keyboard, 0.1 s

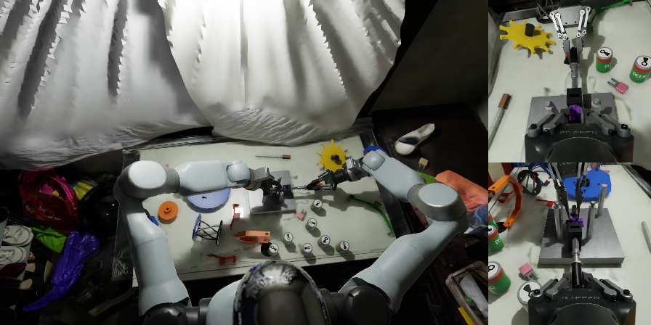R 279 1165 485, -75 65 -6, -7 0 100, 17. L 149 1137 472, 62 77 15, 8 13 -99, 19. Camera 1230, 0 89 46, 100 0 0

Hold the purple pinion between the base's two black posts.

R> a4 x17 L> x19
